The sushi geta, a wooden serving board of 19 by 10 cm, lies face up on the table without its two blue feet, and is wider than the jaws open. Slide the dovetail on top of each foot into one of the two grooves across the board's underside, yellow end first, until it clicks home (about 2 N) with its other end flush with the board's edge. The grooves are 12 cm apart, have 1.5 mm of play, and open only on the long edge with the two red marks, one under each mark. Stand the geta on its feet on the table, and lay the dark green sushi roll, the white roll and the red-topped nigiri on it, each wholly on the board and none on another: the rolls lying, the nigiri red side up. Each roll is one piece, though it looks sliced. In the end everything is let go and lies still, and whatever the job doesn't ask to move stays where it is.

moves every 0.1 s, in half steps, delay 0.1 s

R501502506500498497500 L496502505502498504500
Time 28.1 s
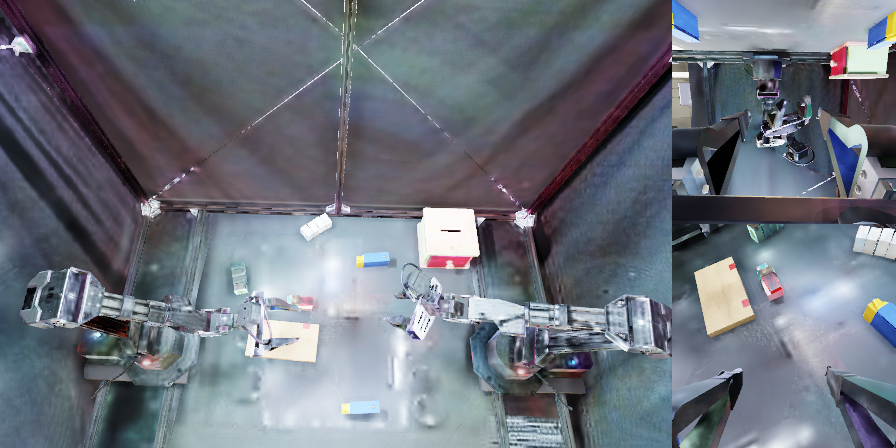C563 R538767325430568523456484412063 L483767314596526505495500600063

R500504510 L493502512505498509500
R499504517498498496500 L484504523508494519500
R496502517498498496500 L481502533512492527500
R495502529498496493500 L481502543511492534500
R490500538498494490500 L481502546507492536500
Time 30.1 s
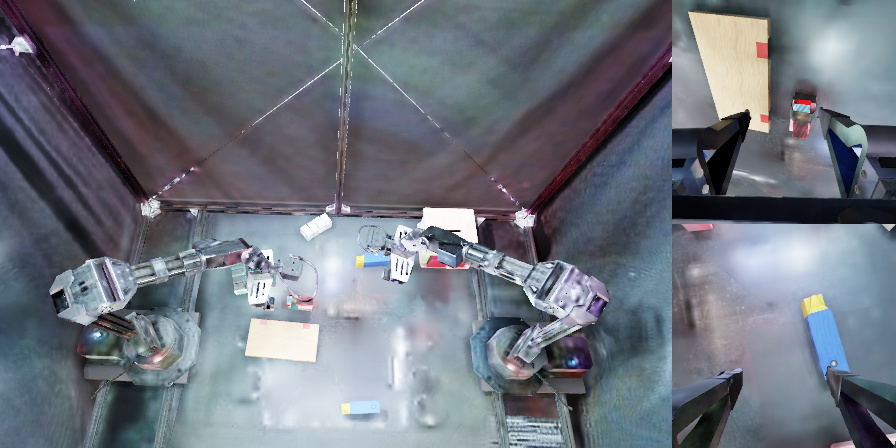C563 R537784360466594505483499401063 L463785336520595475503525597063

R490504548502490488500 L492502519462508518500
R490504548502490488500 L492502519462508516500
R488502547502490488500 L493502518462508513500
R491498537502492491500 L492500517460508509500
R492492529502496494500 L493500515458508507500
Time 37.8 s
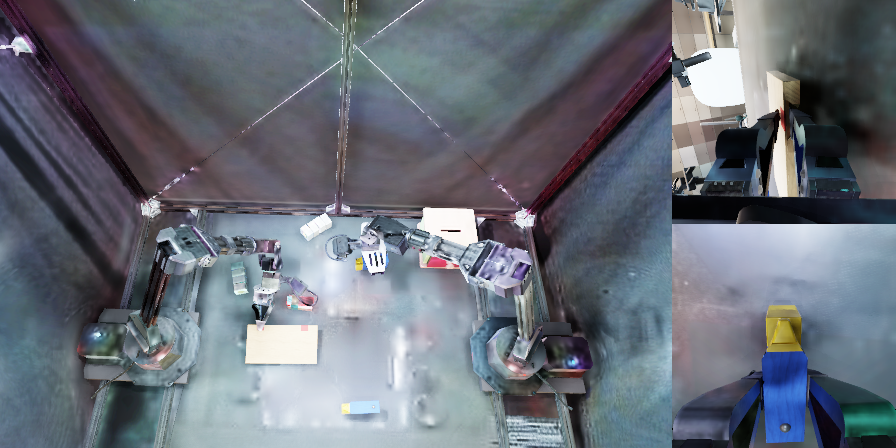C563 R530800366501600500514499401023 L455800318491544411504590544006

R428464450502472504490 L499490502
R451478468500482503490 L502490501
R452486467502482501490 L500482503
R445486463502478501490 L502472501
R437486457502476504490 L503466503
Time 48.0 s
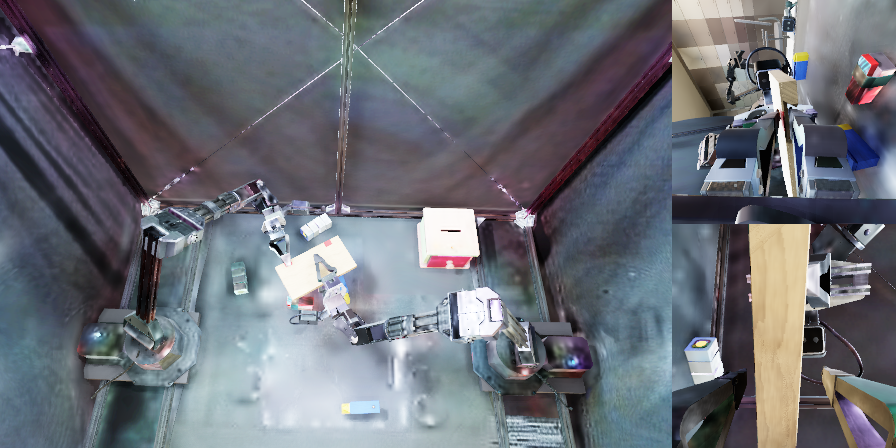C563 R491771359449500586501600500056 L475770354544520412498598522006

L514500501
L512502502
L510502503
L510502503
L510500503
L507500501
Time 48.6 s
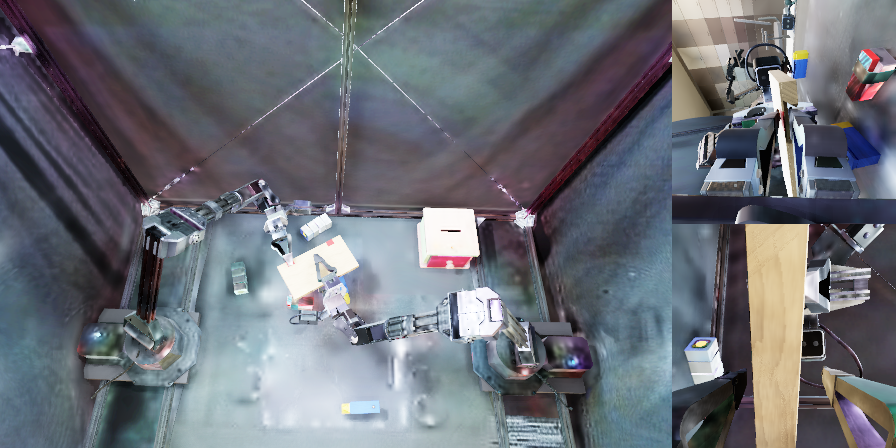C563 R491771359449500586501600500056 L476770354544520412499598522006

L506498499
hold
hold
hold
hold
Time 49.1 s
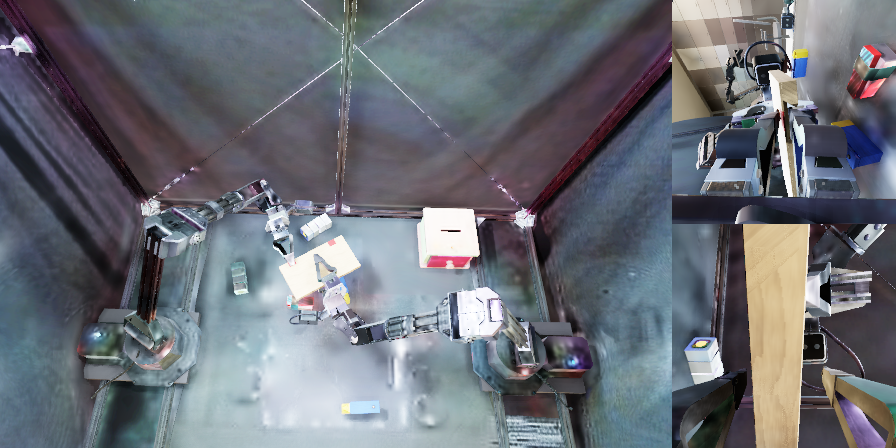C563 R491771359449500586501600500056 L477770354544521412499597522006

hold
R500500500500500500491 L501500496498500499494
R500500500500500500492 L502500491498498496494
R500500500500500500495 L504500485
L505500481
R500498500500500500491 L505498481
R500502500500500500492 L504496483
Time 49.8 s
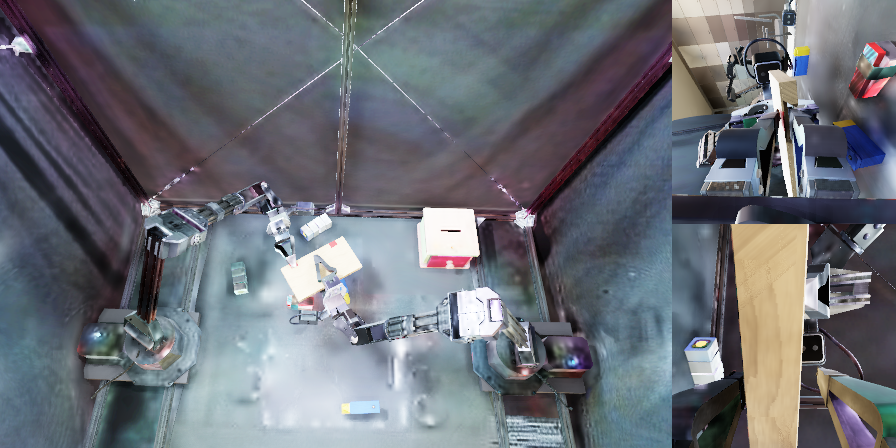C563 R491771359449500586501600500045 L479770352545519413499598521006

R500500500500500500486 L500496487
R500500500500500500489 L498494490
R500502500500500500479 L496492492
R500500500500500500484 L497492495
R500500500500500500477 L495492493
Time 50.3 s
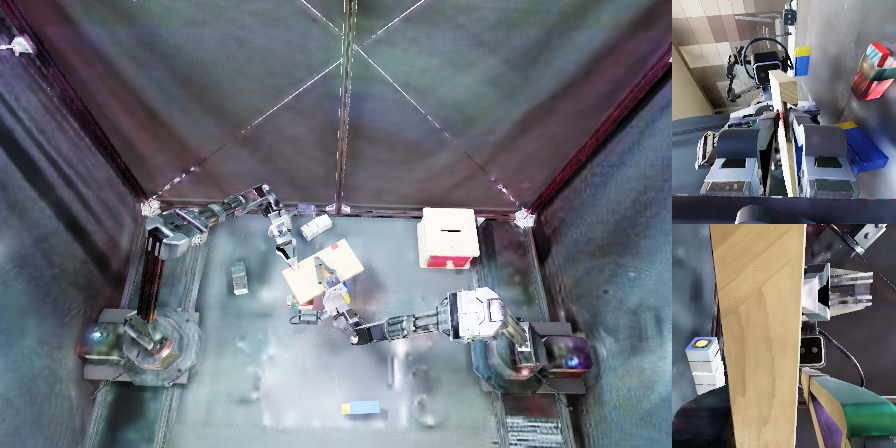C563 R491772359449500586501600500017 L479770351545519413500598521006

R498496499500500500483 L494496495
R500496500500500500486 L495496496
R500498503500500500486 L495496496
R500498503500500500486 L497498497500502500524
L498498499500502500525
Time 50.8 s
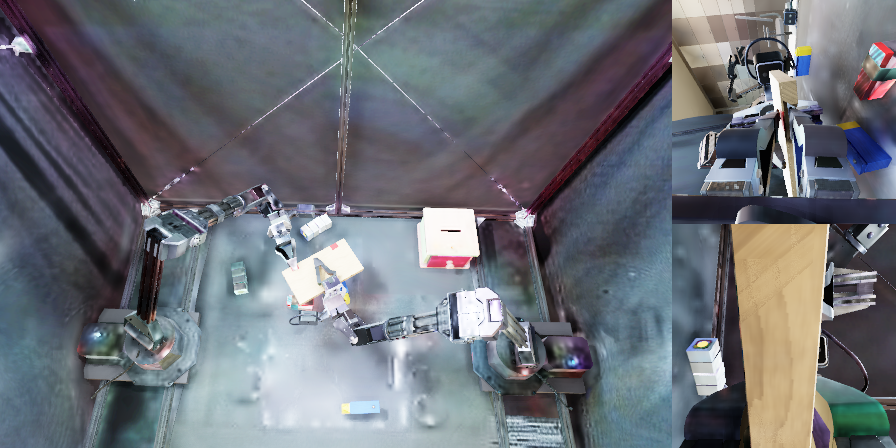C563 R490772358449500586501600500015 L479770351545519413500598521011

L498498499498500499518
R502496501
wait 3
L497502510
L491502518
L479498532502500501513
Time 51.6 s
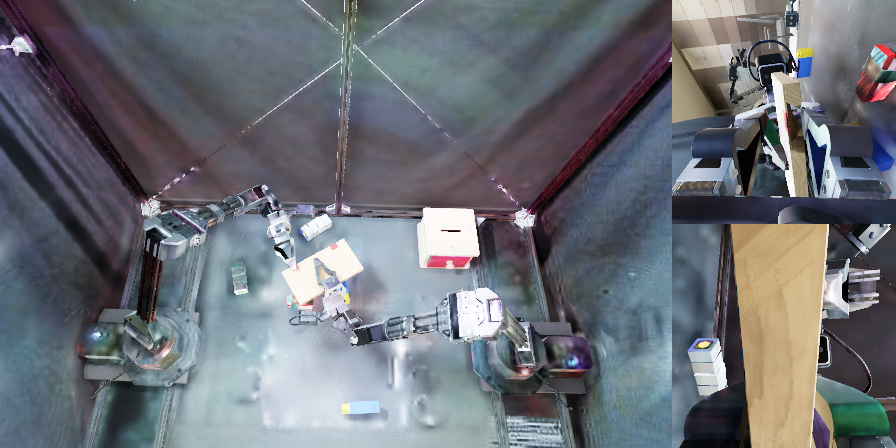C563 R490772358449501586501600500015 L478769350544518412501598521029

L469498545503500503513
L463482521512500504509
L459470490518502509500
L468460457524502509500
L478460438524504509500
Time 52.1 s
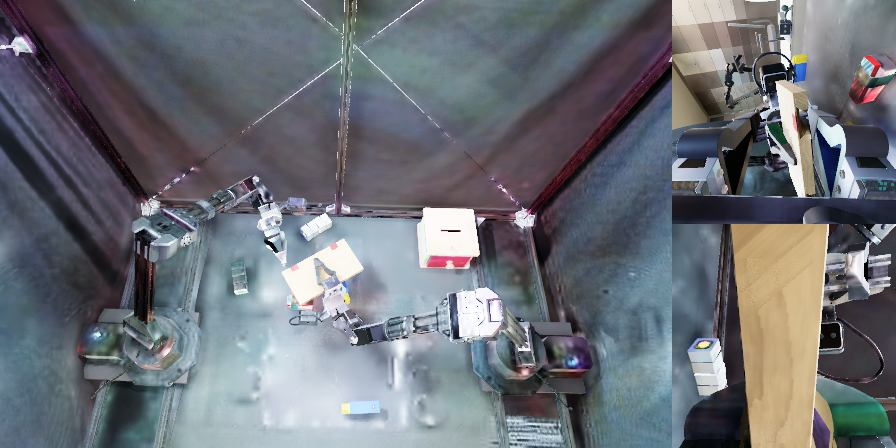C563 R490772358449501586501600500015 L471764351543528414499595531043

L483466428522504510500
L492480450514504508500
L497488449514502508500
L499490438515502510500
L502486424521504509500
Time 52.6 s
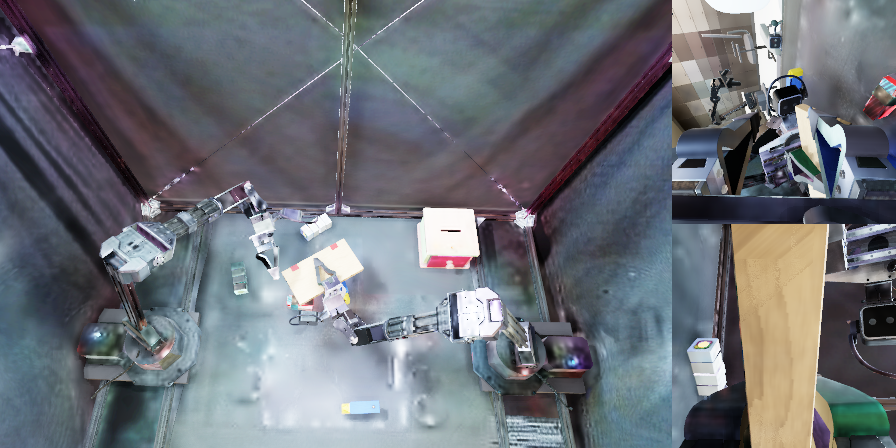C563 R490772358449501586501600500015 L469757338539542418496590544043

L503492446515504507500
L506496448515502507516
L508500439517502511516
L512498425521504512509
L509502443514504508500
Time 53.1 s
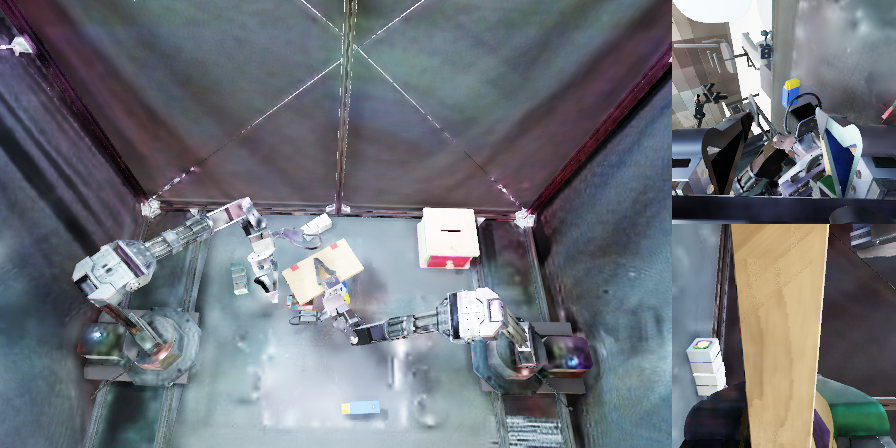C563 R490772358449501586501600500015 L470754323533556424494582557059

L511506448515502507500
L517510444518500509500
L520510427521502509500
L515510446514504508500
L519512451515502507500
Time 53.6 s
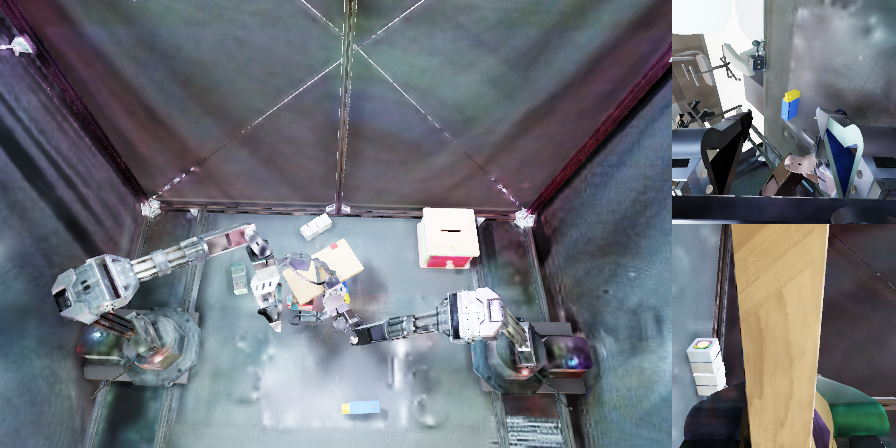C563 R490772358449501586501600500015 L473753308528567431494573568059

L524518448518500509500
L531518430522502510500
L523514449515502507500
L529512454517502504500
L538514453521500506500
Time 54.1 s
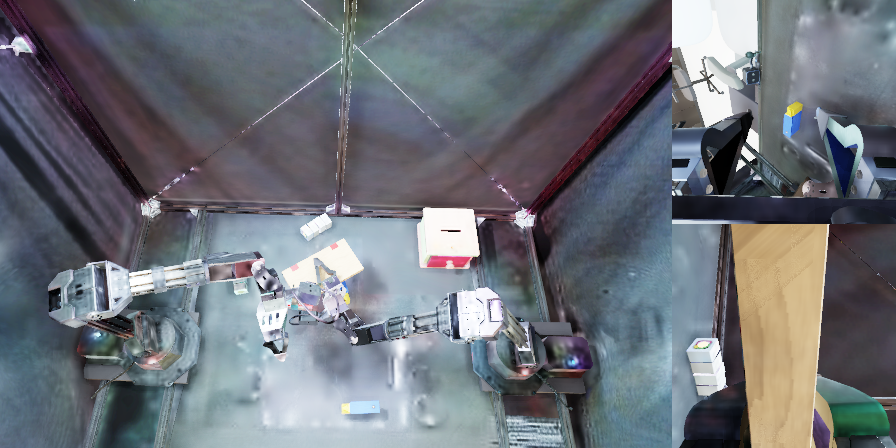C563 R490772358449501586501600500015 L476756296523576439490564576059

L544516435523504506500
L536518452516504505500
L539522457517502504500
L548528456521500506500
L552530439525502507500
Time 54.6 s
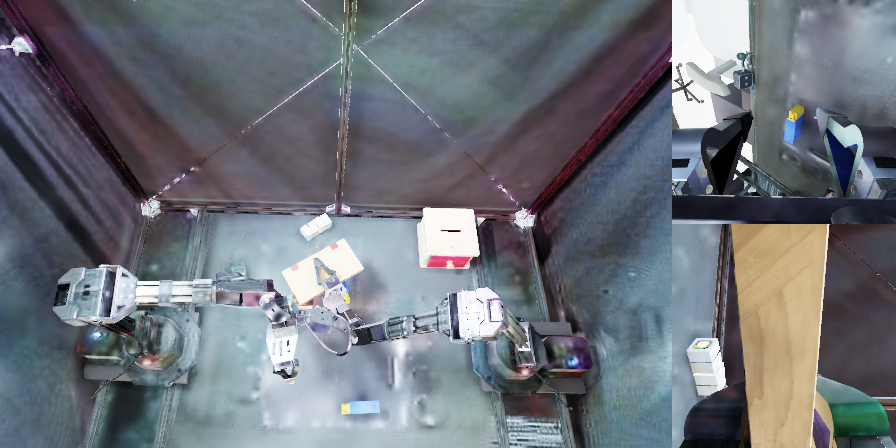C563 R490772358449500586501600500015 L482759283518585450490552585059

L539524454516502505500
L544526458517502504500
L554532458522500505500
L558538444523502506500
L543530455517504504500
